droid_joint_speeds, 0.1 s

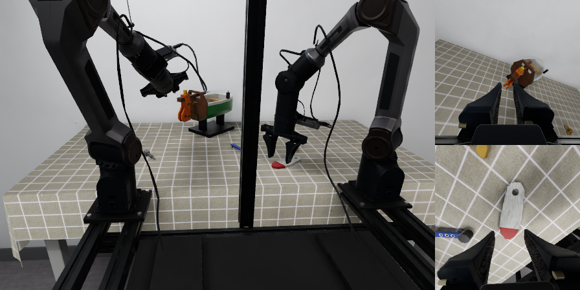R joints 42 94 -42 1 41 93, 184 -123 35, 1 3 -100, -77 -63 -3, 54. L joints -22 69 -31 -62 -15 29, 343 208 203, 88 -10 -46, 8 -93 35, 22. Camera -560 126 375, 92 -8 -37, -8 -100 0

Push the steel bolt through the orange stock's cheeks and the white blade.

[0.00, -0.10, 0.02, 0.01, 0.01, -0.68, 0.46, 0.73, -0.10, 0.05, 0.16, 0.97, -0.19, 0.78]
